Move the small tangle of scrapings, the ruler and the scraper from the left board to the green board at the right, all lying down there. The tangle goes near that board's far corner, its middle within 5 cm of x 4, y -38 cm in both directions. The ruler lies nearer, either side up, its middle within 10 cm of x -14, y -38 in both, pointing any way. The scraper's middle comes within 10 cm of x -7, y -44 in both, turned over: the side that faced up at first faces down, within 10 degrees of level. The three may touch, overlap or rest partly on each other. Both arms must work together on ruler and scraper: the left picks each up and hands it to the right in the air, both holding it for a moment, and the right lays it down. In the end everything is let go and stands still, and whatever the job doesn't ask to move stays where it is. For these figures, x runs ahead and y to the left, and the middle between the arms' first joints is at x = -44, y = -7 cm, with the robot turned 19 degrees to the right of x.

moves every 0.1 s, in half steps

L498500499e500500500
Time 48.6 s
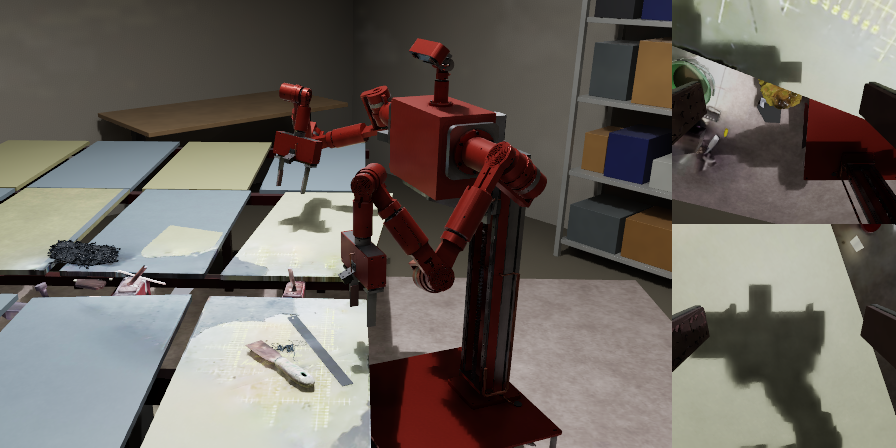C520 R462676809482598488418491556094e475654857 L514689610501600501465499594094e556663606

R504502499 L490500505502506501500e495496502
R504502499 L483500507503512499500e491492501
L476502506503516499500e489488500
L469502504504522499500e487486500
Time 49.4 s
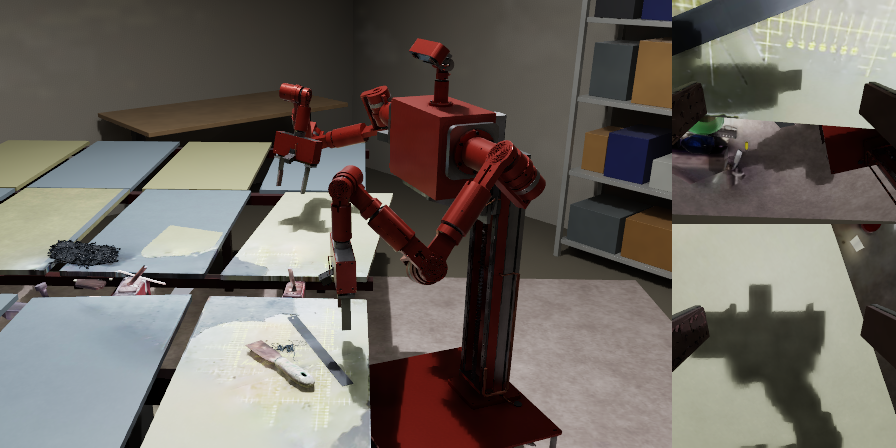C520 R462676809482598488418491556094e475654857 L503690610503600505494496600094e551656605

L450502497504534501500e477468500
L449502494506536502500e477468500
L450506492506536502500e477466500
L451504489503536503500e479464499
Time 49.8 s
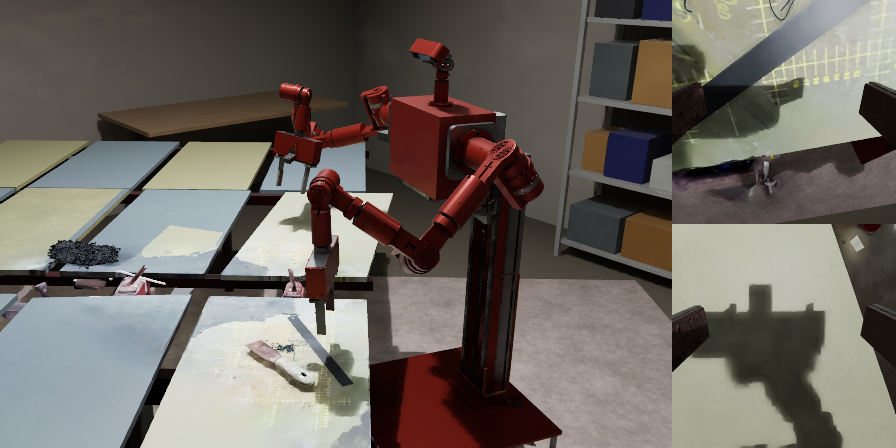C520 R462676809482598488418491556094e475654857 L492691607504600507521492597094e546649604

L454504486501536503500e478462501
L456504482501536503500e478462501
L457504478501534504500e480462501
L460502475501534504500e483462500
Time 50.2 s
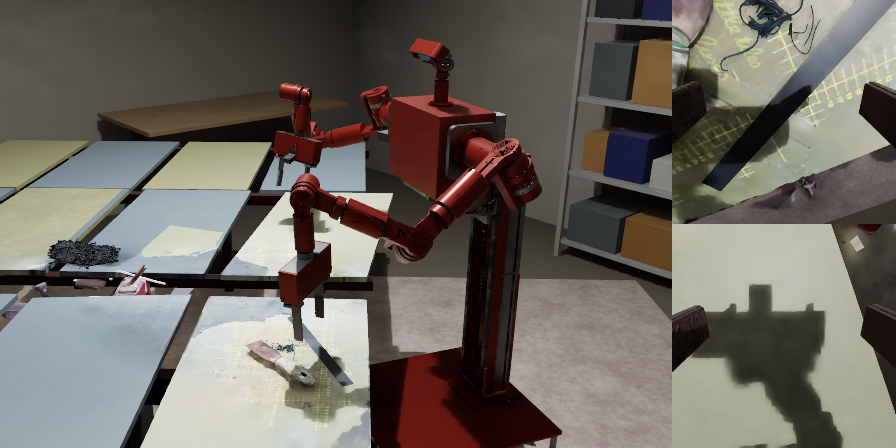C520 R462676809482598488418491556094e475654857 L484693601503600506547493588094e542641604

L465502473499532504500e482462502
L468502471498530506500e484464503
L473502469499530504500e487464502
L477500468497528503500e486462503
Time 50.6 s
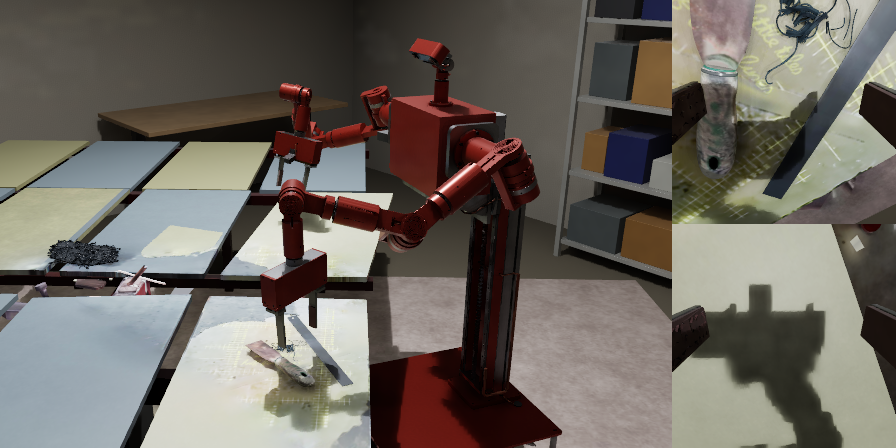C520 R462676809482598489418491556094e475654857 L478694594502600504566496575094e539633604

L479498469497526503500e488468504
L483498470497522503500e490470505
L486496474497518503500e492474504
L490498480497518501500e492478504
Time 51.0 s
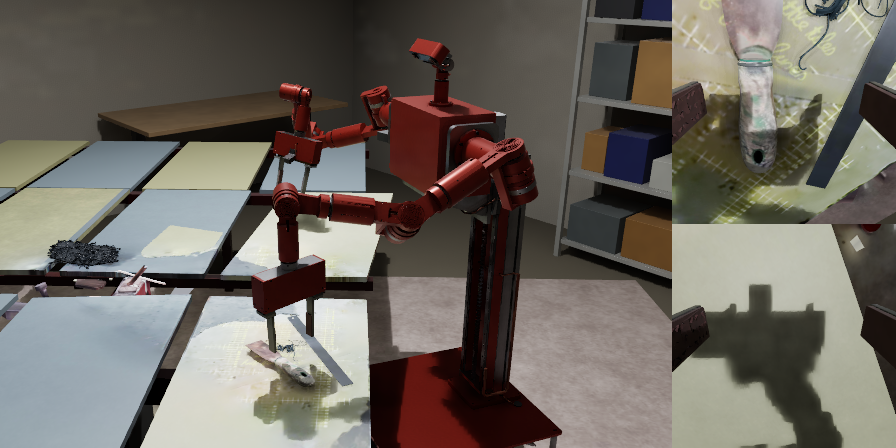C520 R462676809482598489418491556094e475654857 L475693587501600501577499564094e538627604

L493498483497514501500e495482502
L493498489497510501500e497488503
L495498496499506502500e497492503
L495498502e497496503
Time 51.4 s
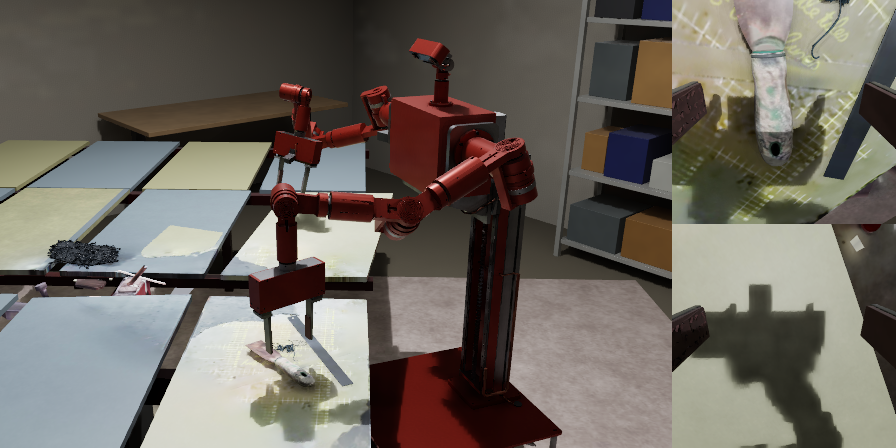C520 R462676809482598489418491556094e475654857 L474693584500600500580500559094e537625604

L496500505
L498500506
L498500506
L498502506
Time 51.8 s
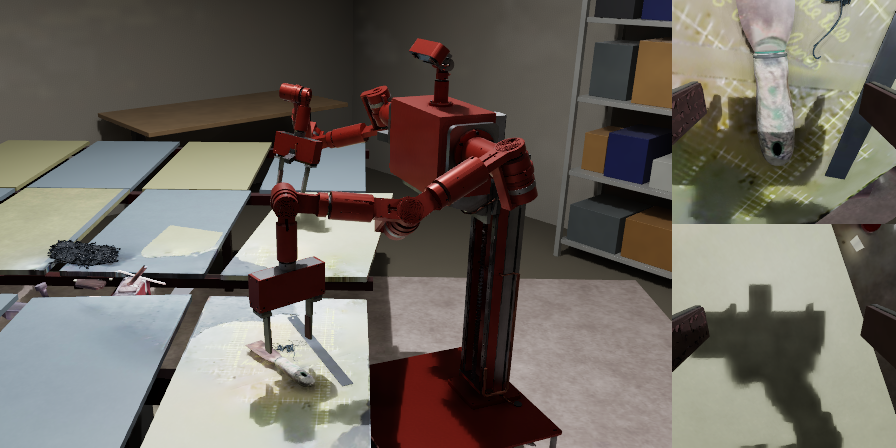C520 R462676809482598489418491556094e475654857 L474693584499600499581501559094e537625604

L499500504
hold
L499506497500498500460
L498512495501496498460
L496518492501496498474
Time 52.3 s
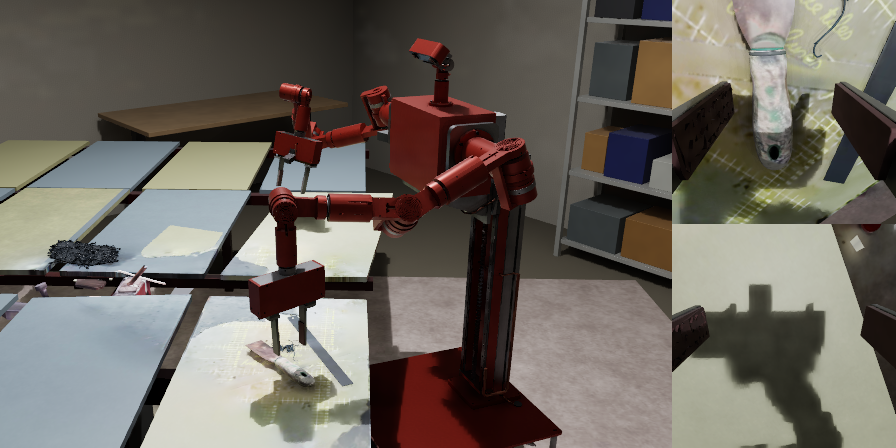C520 R462676809482598489418491556094e475654857 L474695583501600500579499561058e536624606

L495522490500494500492
L496514492
L498514495500496500500
L498522493e491492514
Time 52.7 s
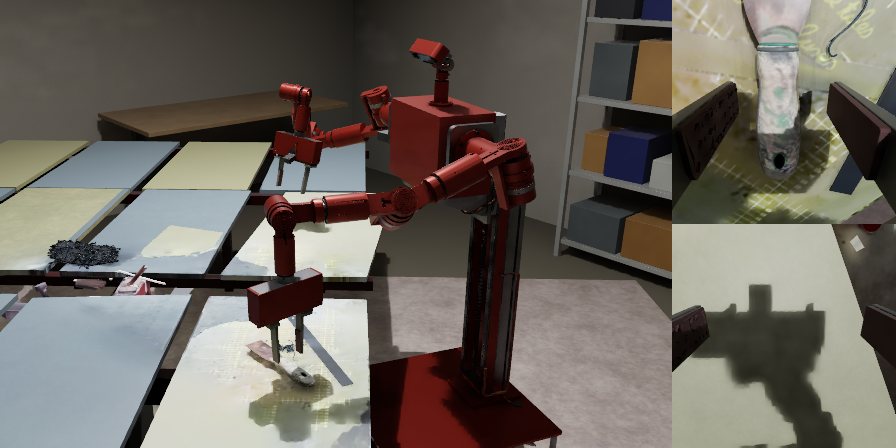C520 R462676809482598489418491556094e475654857 L474699581501600500577499564054e534621608

L498514495e495496509
L498514499
L499522502
L499518502
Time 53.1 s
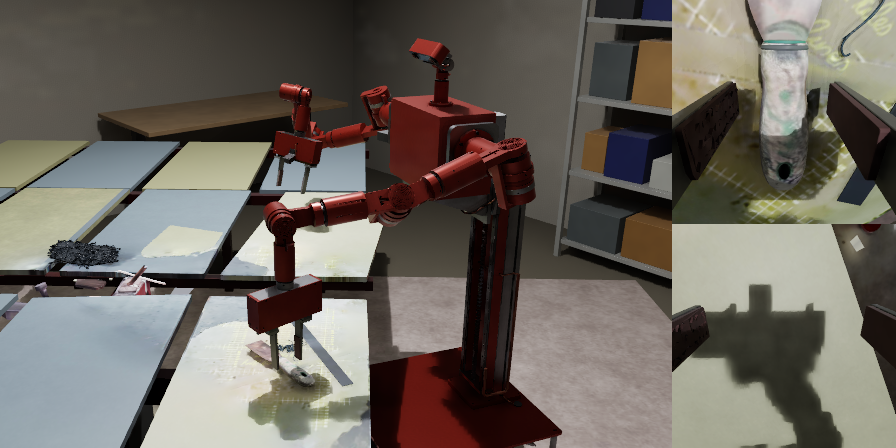C520 R462676809482598489418491556094e475654857 L473702581500600500577500564053e533619610

L499516502
L500520500
L500516500
L499510502
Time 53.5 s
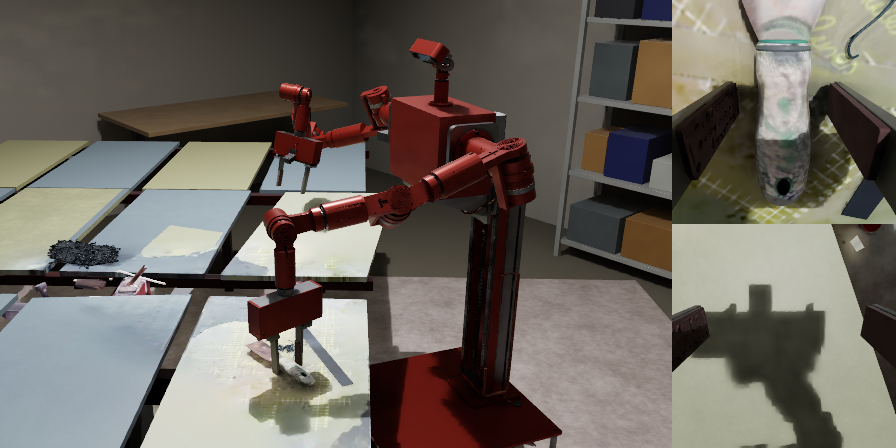C520 R462676809482598489418491556094e475654857 L473706581500600500577500564053e533621611

L498504499500498500460
L500502500500498500460
L499502502501500498464
L499500502501500498468
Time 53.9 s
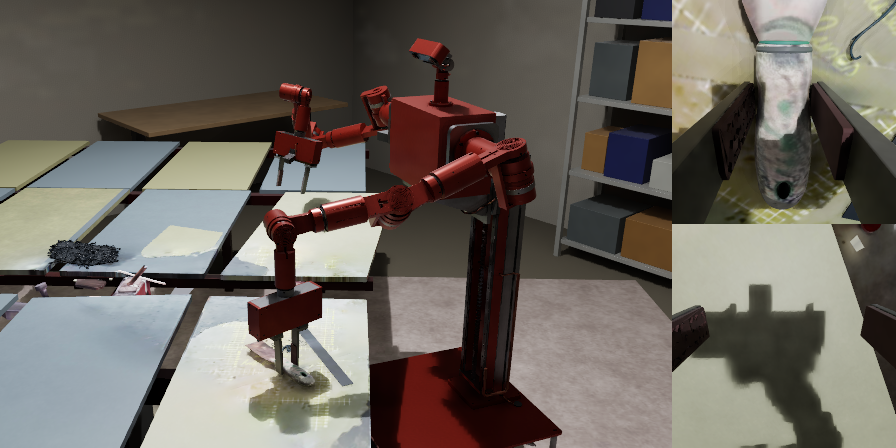C520 R462676809482598489418491556094e475654857 L473706581500600499577501564033e533621611

L500500500501500498468
L498500499500500500468
L500494500
L500488500
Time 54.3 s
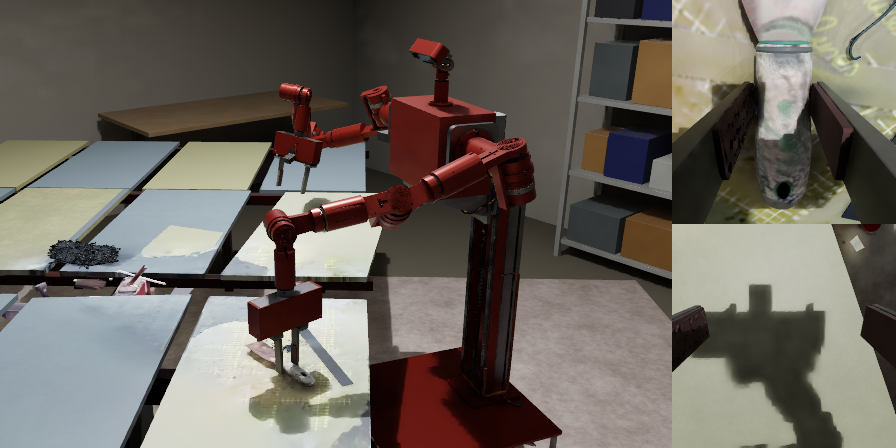C520 R462676809482598489418491556094e475654857 L473706581500600500577500564033e533620611

L500476500
L500466500
L498448529
L498436559
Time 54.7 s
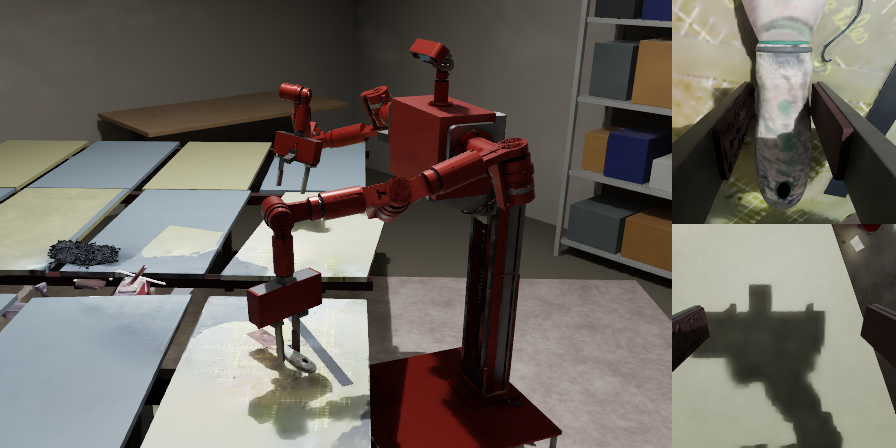C520 R462676809482598489418491556094e475654857 L472697585501600500577499564033e532618611

L497432567e541572440
L508428573e526540465
L508460541
L501492509
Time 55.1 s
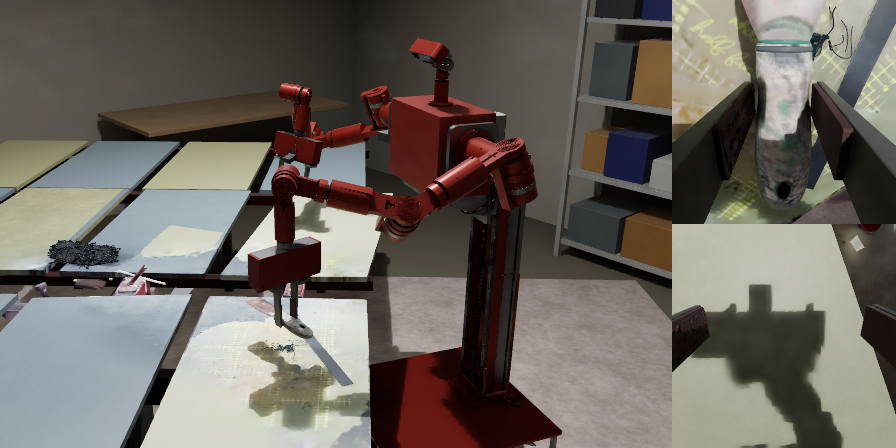C520 R462676809482598489418491556094e475654857 L472686596499600500577501564033e536625605

hold
hold
hold
L492508521506500502490e498504506
L473524582521500508490e496526516
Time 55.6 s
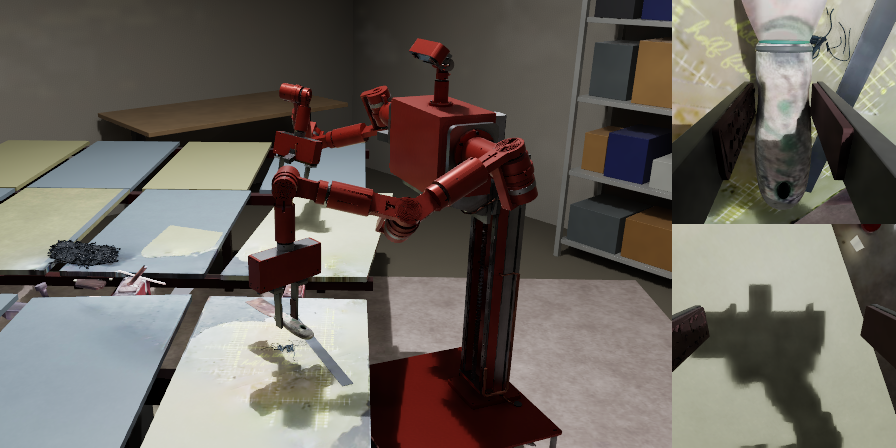C520 R462676809482598489418491556094e475654857 L471688600498600503576499564033e537628606

L455536660539496514490e497554526
L449532728557492519490e502580537
L459508770575490517490e508596548
L477466785588486511490e515606559
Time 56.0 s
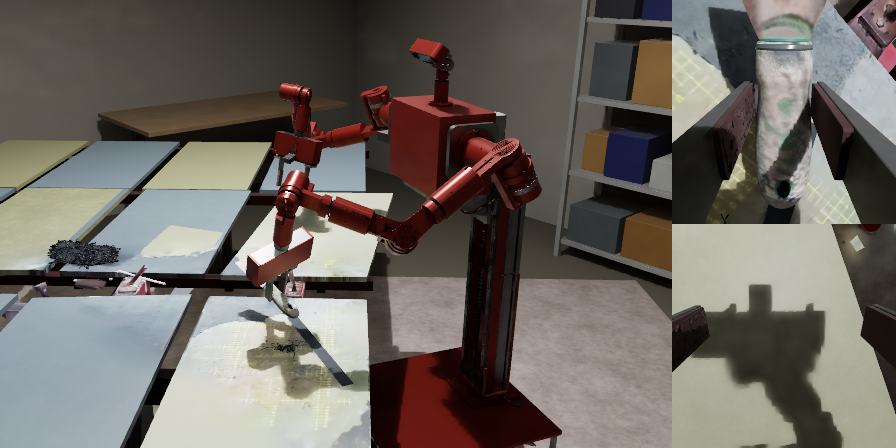C520 R462676809482598489418491556094e475654857 L461690650484586548573477565033e538644615

L499420772597480503490e527610567
L519382735601480496490e539610569
L530352677599480491490e544598571
L536346617590484486490e546582568
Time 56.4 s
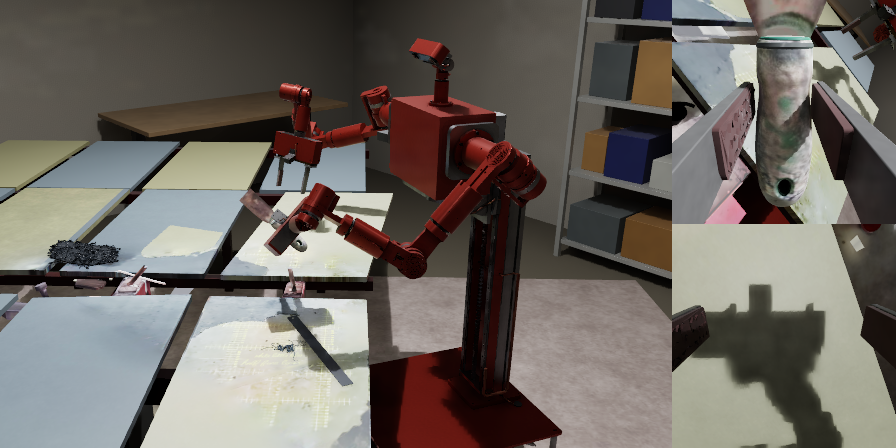C520 R462676809482598489418491556094e475654857 L464663696474533591561433542033e545665629

L536364564576488485490e542564560
L528398527555492488490e535546545
L520440509532496495490e520526526
L508478503511498498490e509510510
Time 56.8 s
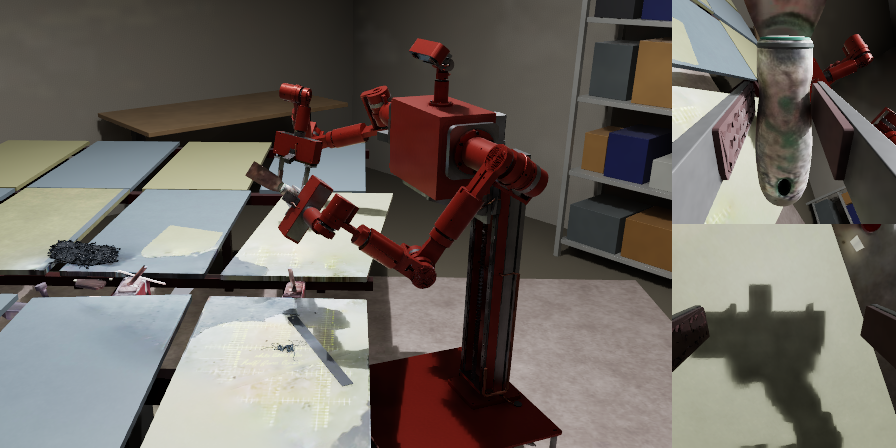C520 R462676809482598489418491556094e475654857 L469644702470502595555419519033e551674637

L501496503
hold
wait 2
R502502482494496498500e500506494
R507504432480488491500e502520471
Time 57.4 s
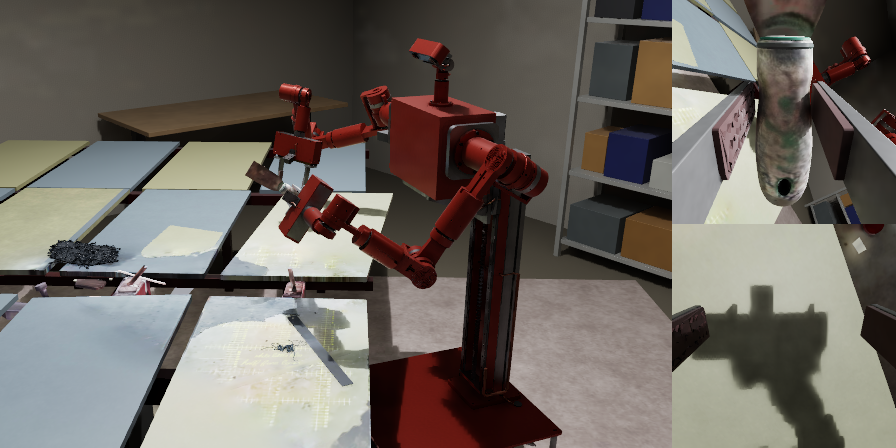C520 R462676806484597484417495555094e475656855 L469644701469501595554418519033e551674638

R519500371462478482500e505538444
R535490321446472474500e512554419
R548474292433472467500e528566400
R557452278423476461500e547572389
